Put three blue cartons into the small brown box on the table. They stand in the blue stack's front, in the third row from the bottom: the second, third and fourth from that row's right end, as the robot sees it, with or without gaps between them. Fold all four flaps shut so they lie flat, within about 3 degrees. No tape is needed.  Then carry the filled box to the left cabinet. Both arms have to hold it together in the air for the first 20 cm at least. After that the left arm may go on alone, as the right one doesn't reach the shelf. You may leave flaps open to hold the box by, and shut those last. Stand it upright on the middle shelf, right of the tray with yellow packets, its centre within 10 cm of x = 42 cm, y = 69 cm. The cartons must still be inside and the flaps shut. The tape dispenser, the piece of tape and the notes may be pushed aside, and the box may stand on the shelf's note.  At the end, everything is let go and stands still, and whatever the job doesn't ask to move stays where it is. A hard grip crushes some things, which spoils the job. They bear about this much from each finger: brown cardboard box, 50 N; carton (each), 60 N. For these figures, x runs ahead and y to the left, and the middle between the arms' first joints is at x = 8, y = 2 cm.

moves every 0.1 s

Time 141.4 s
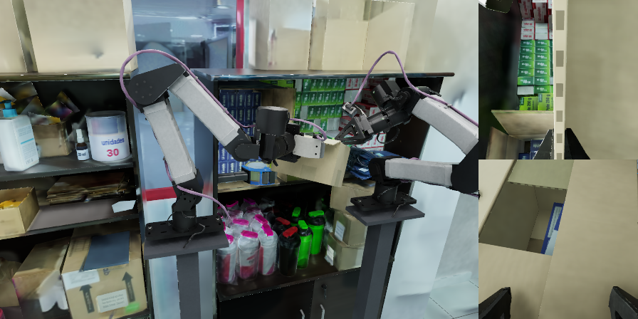C519 R575564468414549514537540584060 L546557459559505581497600496002

R503494508505505499500 L500505499
R502493508505505499500 L499505500
R502493507505504500500 L499505500
R501493506504503500500 L499505500
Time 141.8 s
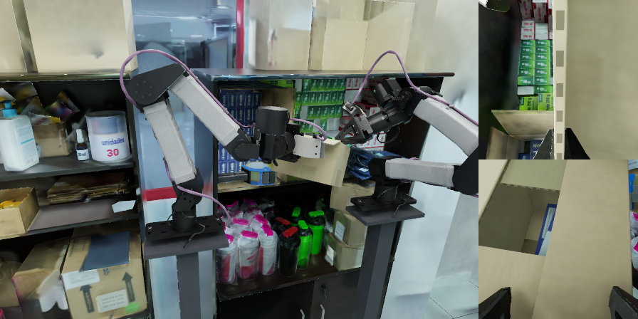C519 R575564469415550517539538584060 L546557459559505581497600496002

R501494505503503500500 L499505500
R500496503 L499504500
L499504500
L499504500
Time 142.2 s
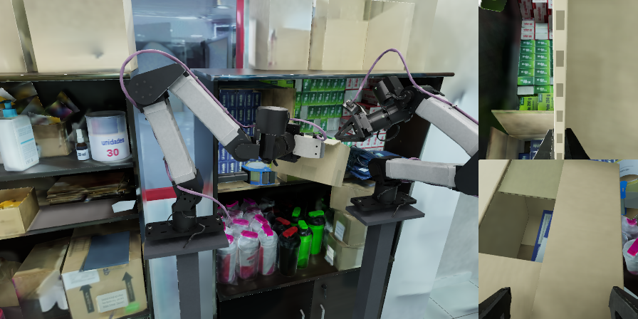C519 R575562470416550520541536584060 L546557459559505581497600496002

L499504500
L499504500
L499503500
L499502500
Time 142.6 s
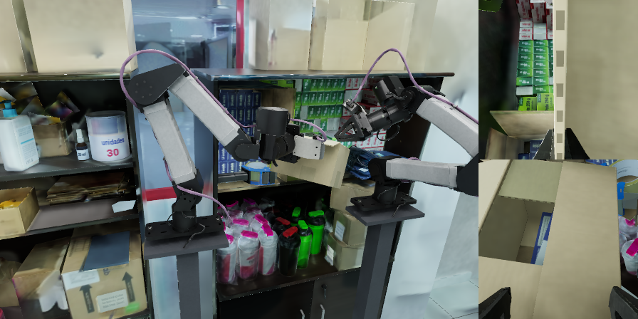C519 R575562470416550521542536583060 L546558459559506581496600496002

hold
hold
hold
hold
L481487506500502500500
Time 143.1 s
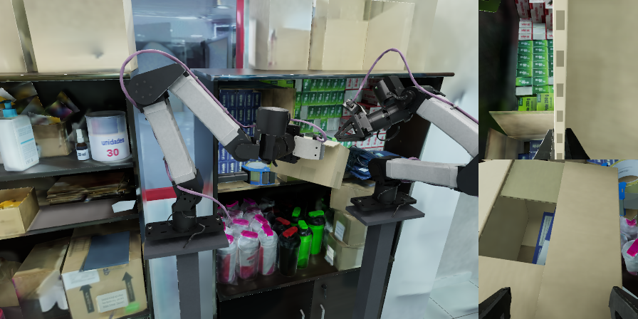C519 R575562470416549521542536584060 L546558459559506580495600496002

L462474512499505500500
L452469510499508500500
L455475505499509503500
R502505497 L465483498498511503500
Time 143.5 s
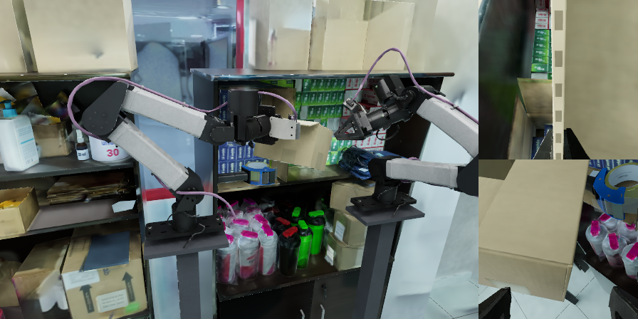C519 R575561470415548521541535584060 L530545464562501579502600497003

R501505498 L483499494497512508500
R501504498 L484502491497512509500
R501503499 L479497489497512508500
R500502500 L469487487498511504500
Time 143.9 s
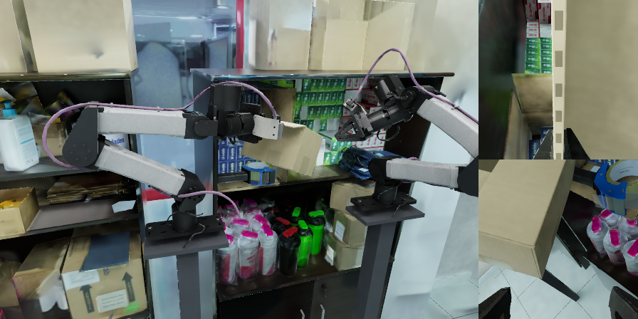C519 R575562469415549520541536584060 L521546462568508573494600494003

L475482489499509501500
L478481484499508501500
L480484480497508503500
L473485477496507503500
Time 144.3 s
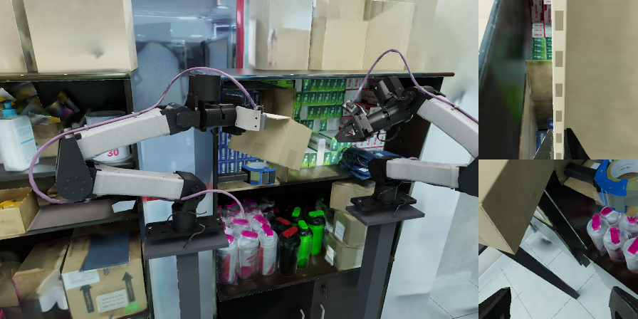C519 R575563469416550520541536584060 L511540459571509570494600494003

R500498502 L477486483497505502500
R500498501 L476488479497504503500
R499498501 L478494474495505505500
R499498499 L474496468493505507500
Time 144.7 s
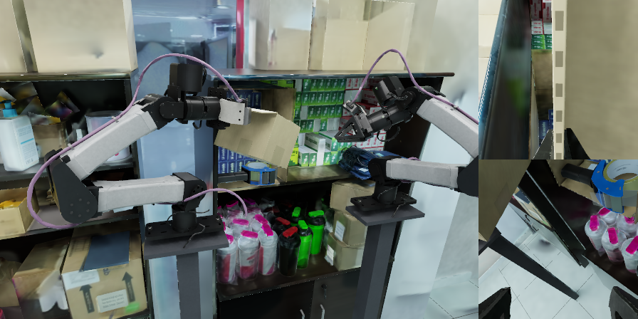C519 R576563470416550521542536583060 L501536453572512569492599491003

R499498498 L479495474495504505500
R499498498 L477496475493501505500
L475498474490499505500
L470497470488498505500
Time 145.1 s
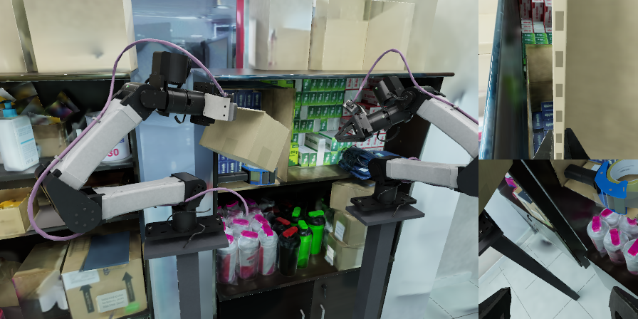C519 R575563469415549520541536584060 L492533446570519569488598485003

L478496474490500503500
L479498475491496501500
L477500475491491500500
L473497473491488499500
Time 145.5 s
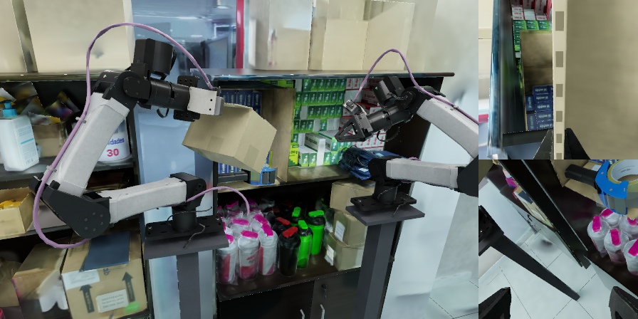C519 R575563469415549520541536584060 L483531438564524573488597478003

L471489471496485499500
L471487472498484502500
L481494483498488502500
L482499490497486503500
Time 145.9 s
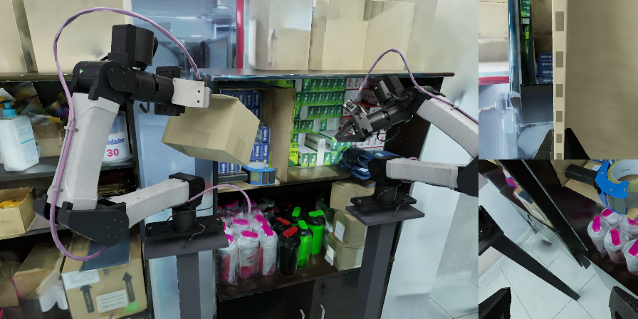C519 R575563469415549520541536584060 L473526430552522583493597478002

L482504496495482504500
L478498497498478503500
L477489499502474502500
L479491503502475502500
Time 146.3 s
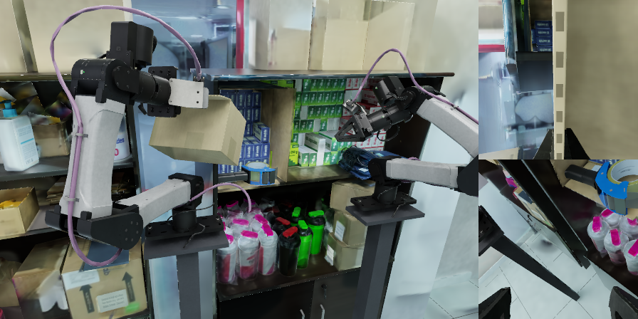C519 R575562469415549520541536584060 L467525427532523592496597477002

L481495505501474502500
L484500507499474503500
L486503507498474503500
L489501505499475502500
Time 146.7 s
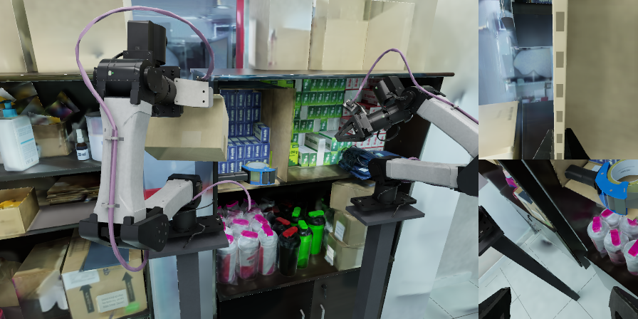C519 R575562469415549520541536584060 L463526427505524597500597476002

L491500504500475502500
L493497502502476501500
L495496501503476501500
L496495502502477501500
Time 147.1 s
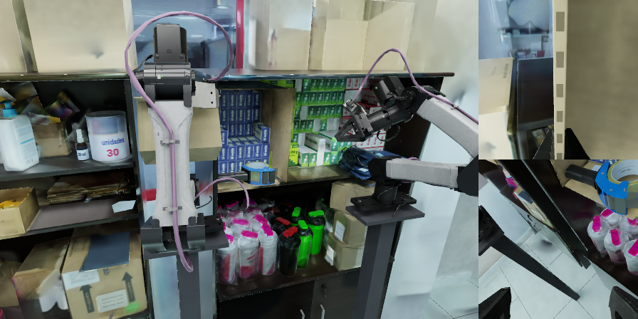C519 R575562469415549520541536584060 L461527426476523594506597478002

L496494503502477501500
L497493503501478501500
L499492503502479502500
L501490500502479502500
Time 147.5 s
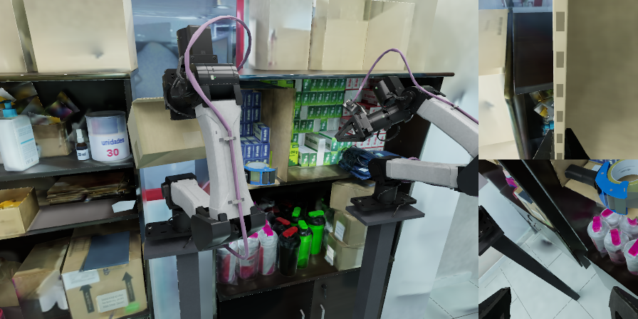C519 R575562469415549520541536584060 L460527425450523584511597480002

L502488496503479502500
L501488494503479502500
L499491494502479502500
L494495494500478501500
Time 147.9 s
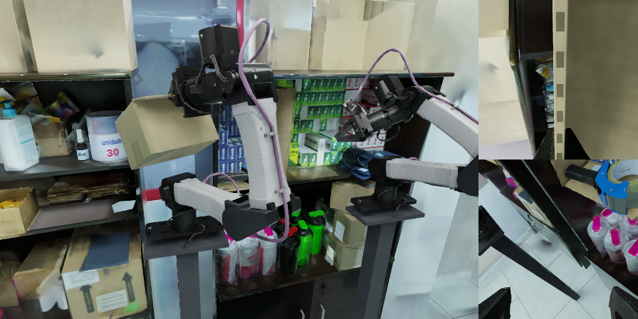C519 R575562469415549520541536584060 L460525422430520568514598486002

L491497493499477501500
L486499493498477500500
L480501493497476500500
L473502493496475501500
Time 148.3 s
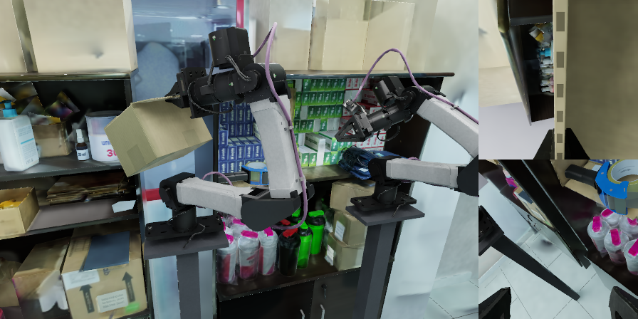C519 R575562469415549520541536584060 L458527420416523549519597487002

L468500493496474502500
L460497496497476505500
L454494500499477507500
L456492502500481508500
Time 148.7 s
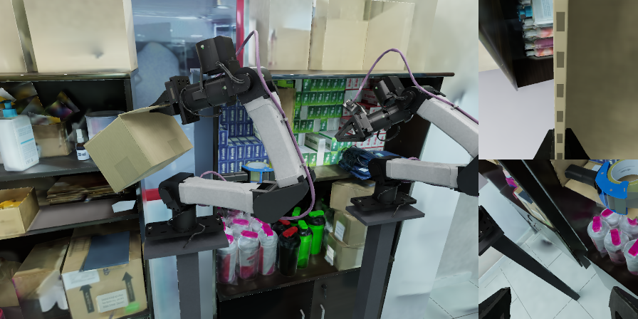C519 R575562469415549520541536584060 L447532420408529526526596486002

L455488502503483510500
L453483503506485512500
L453482504507486513500
L452481505508491514500
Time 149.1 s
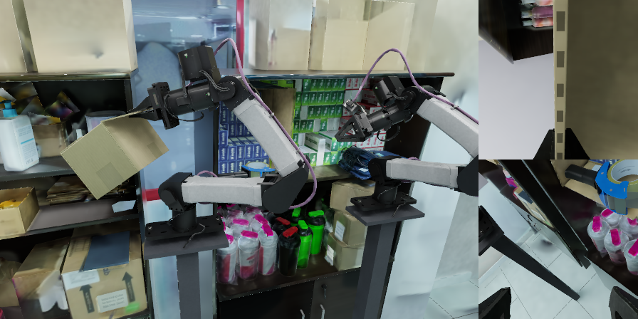C519 R575562469415549520541536584060 L435535420403525507524597492002

L450480509507497516500
L446480513506502516500
L457479510506500514500
L457480507505500513500
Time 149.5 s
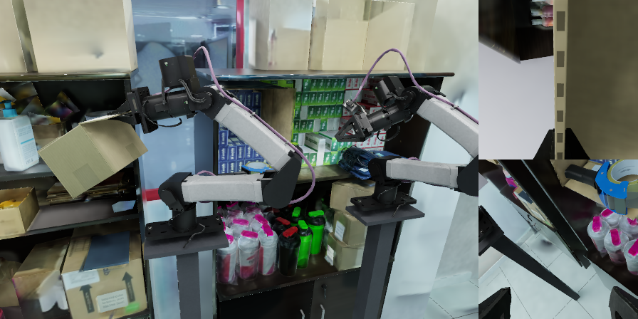C519 R575562469415549520541536584060 L422536424402519509518598495002

L457482504505500514500
L451487505504501513500
L461488510503506511500
L462489514502510511500
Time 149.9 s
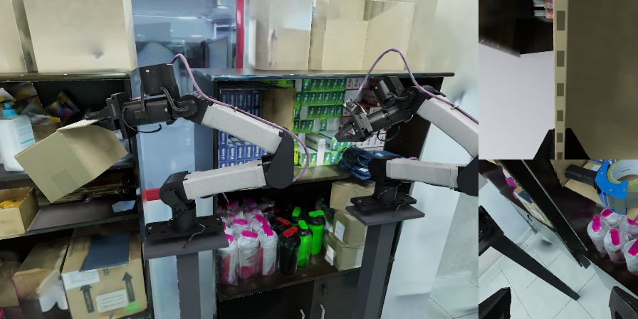C519 R575562469415549520541536584060 L409539423402516506516599498002

L462489509501510512500
L457494504501509511500
L465493504500508509500
L468496505499511509500
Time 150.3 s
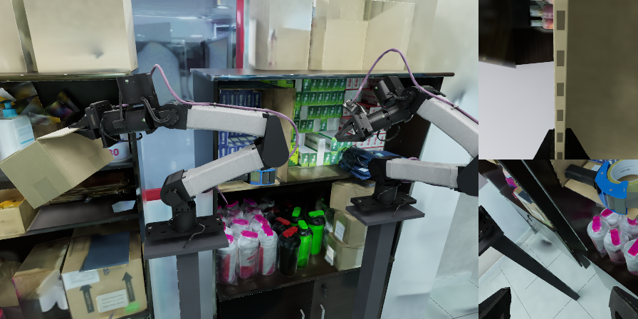C519 R575562469415549520541536584060 L398545424402516512516599500002

L470497504499514509500
L466503500498516509500
L473503502498514507500
L479508504497516507500
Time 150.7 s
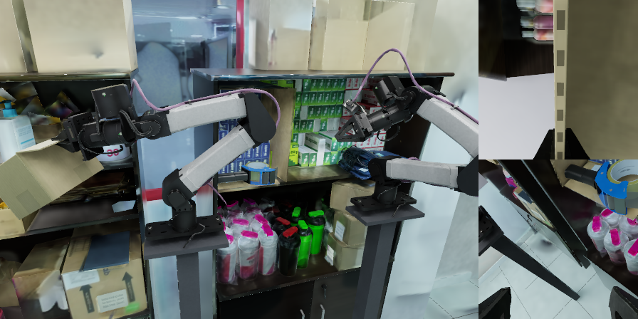C519 R575562469415549520541536584060 L388552421404518520519598500002

L483510503497518507500
L481514498497519507500
L485510499497515506500
L490514504497518506500
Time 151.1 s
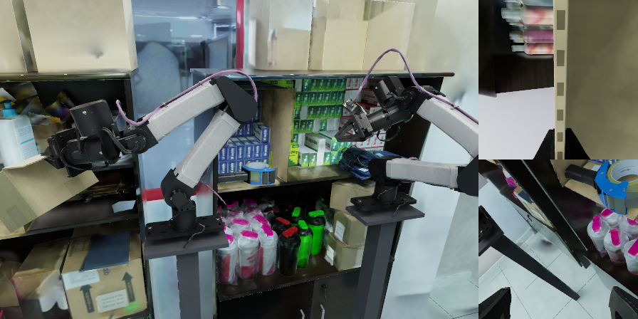C519 R575562469415549520541536584060 L383560419407519531520598498002

L495512507498520507500
L494514504499520506500
L497515504499517504500
L500512509499517505500
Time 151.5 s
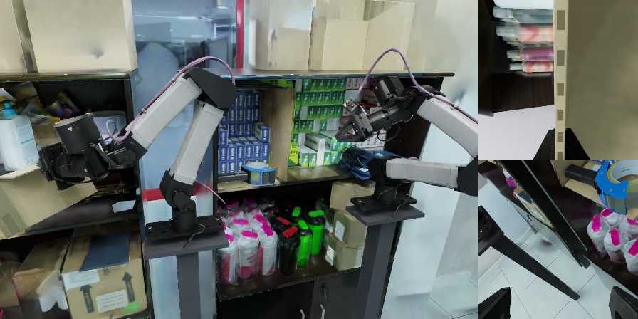C519 R575562469415549520541536584060 L380565417411517543517598496002

L502509511499516506500
L502511510499514505500
L503512509500512504500
L503512508500511503500
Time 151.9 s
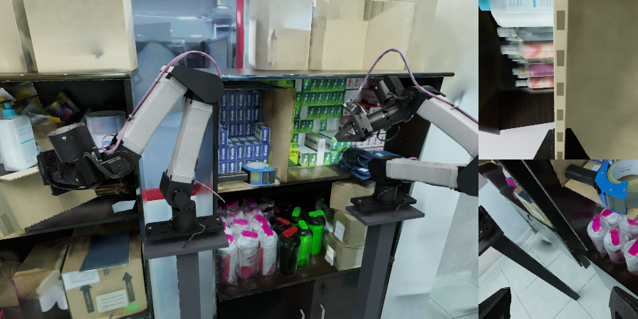C519 R575562469415549520541536584060 L379568419415514552512599493002

L504512507501510502500
L504513506501510501500
L504513506501509500500
L504511505501508499500
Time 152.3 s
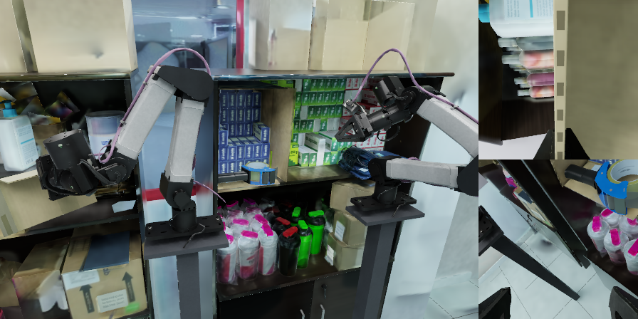C519 R575562469415549520541536584060 L379570420418512557509599491002

L504508505502506499500
L504506504502505499500
L504506503502504499500
L504507503503504498500
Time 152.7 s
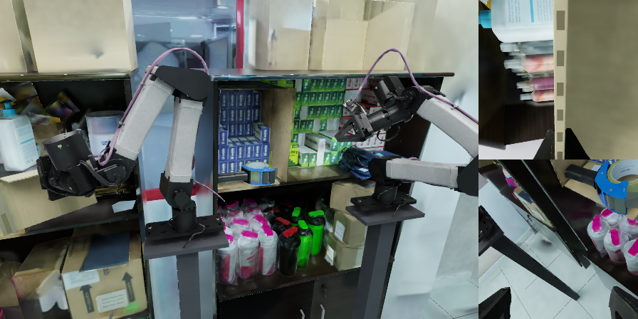C519 R575562469415549520541536584060 L379570420419511558507599490002

L504507503503503497500
L503507503503503497500
L503505503502502498500
L502505502502501498500
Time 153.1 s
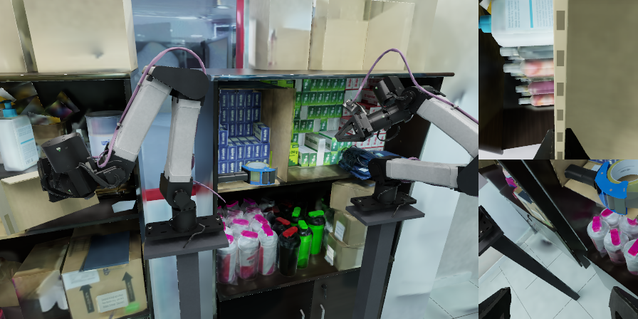C519 R575562469415549520541536584060 L380571421421511560508599492002

L501504500
L501502500
hold
hold
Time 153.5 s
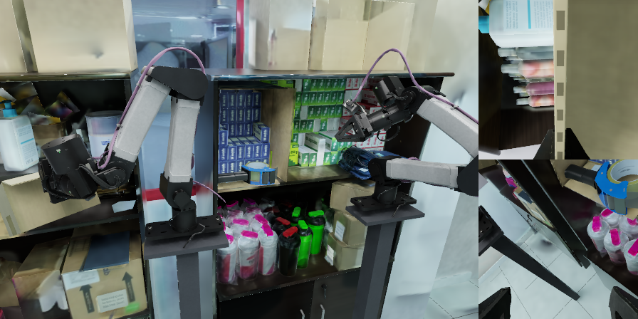C519 R575562469415549520541536584060 L380572421421512561509599492002

hold
hold
hold
hold
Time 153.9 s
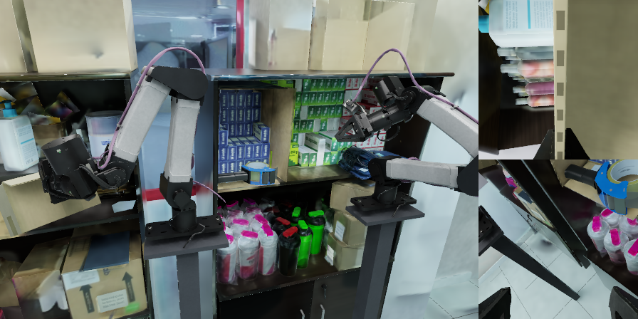C519 R575562469415549520541536584060 L380572421421512561509599493002

L497511505501508500500
L494522511502515501500
L490529519503522501500
L487523524503526505500
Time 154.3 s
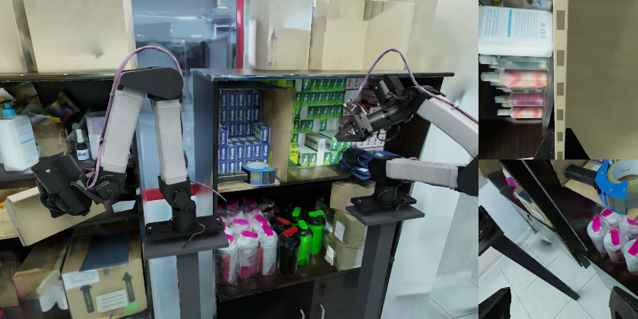C519 R575562469415549520541536584060 L379582423429512569515599498002

L484509533500527510500
L483503540499528511500
L489499534499522509500
L490501535500519506500
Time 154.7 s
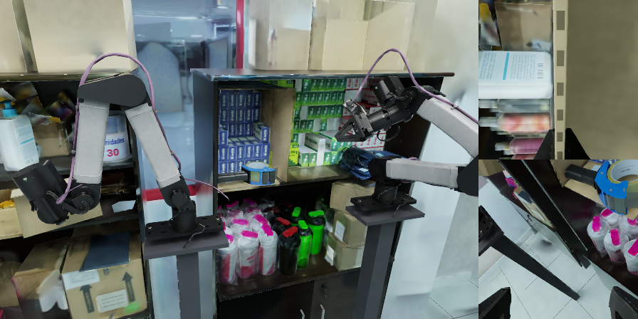C519 R575562469415549520541536584060 L373585433447507584507600496002

L490505537500518503500
L489506534500515501500
L491506531500512500500
L493508524500506498500
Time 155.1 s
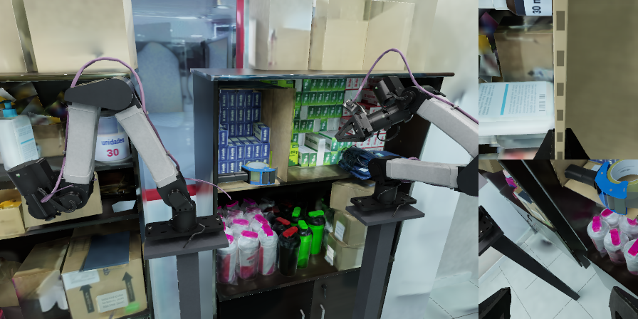C519 R575562469415549520541536584060 L371586442458506591503600495002

L493511522499504497500
L491511523499502497500
L489510521
L488512518498500498500
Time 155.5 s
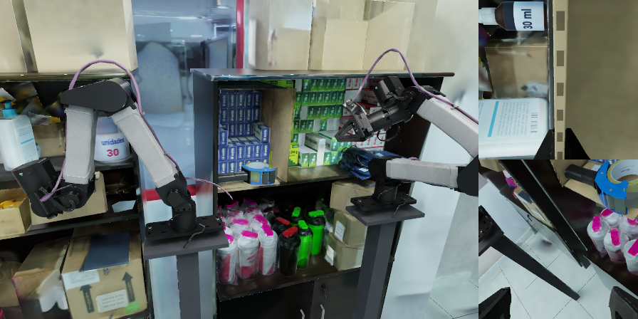C519 R575562469415549520541536584060 L370588449462507592504600494002

L489513511
L491513505
L495515495
L499515489500499500500
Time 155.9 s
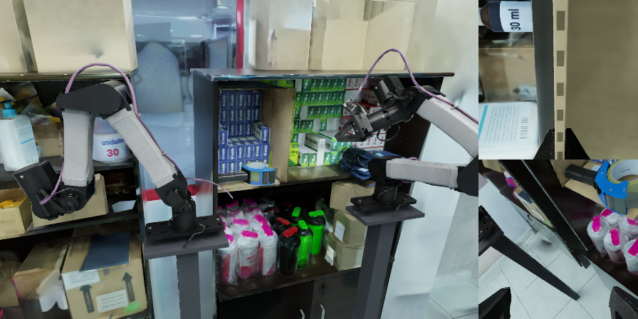C519 R575562469415549520541536584060 L369591451463508593504600493002

L502515484501499500500
L504517480502499499500
L505518478502498499500
L505518479502498498500
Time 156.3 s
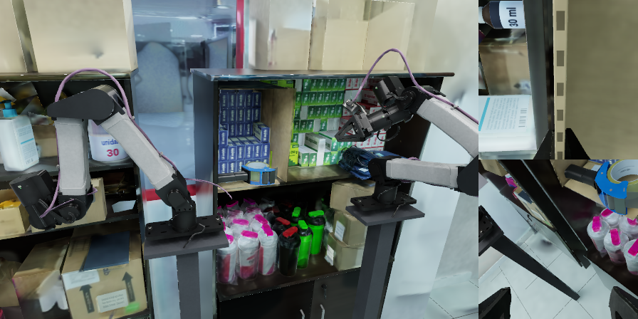C519 R575562469415549520541536584060 L371593445463505593502600495003

L504515486
L502516493
L501519498
L500520502
